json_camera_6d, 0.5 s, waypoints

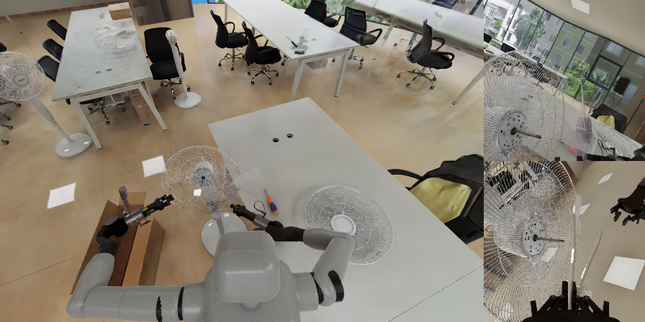R -51 242 1149, -88 -44 19, -29 16 -94, 2. L -351 182 1050, 82 -46 35, 49 23 -84, 22. Camera 1189, -3 -65 -76
{"right": {"position": [-0.051, 0.242, 1.149], "rotation": [-0.384, 0.883, 0.268, -0.290, 0.160, -0.943], "gripper": 0.002}, "left": {"position": [-0.351, 0.182, 1.050], "rotation": [-0.302, -0.859, -0.414, 0.490, 0.233, -0.840], "gripper": 0.022}}

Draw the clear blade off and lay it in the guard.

{"right": {"position": [0.095, 0.242, 1.121], "rotation": [-0.479, 0.873, 0.093, -0.330, -0.081, -0.940], "gripper": 0.000}, "left": {"position": [-0.350, 0.182, 1.049], "rotation": [-0.301, -0.860, -0.412, 0.487, 0.233, -0.842], "gripper": 0.024}}
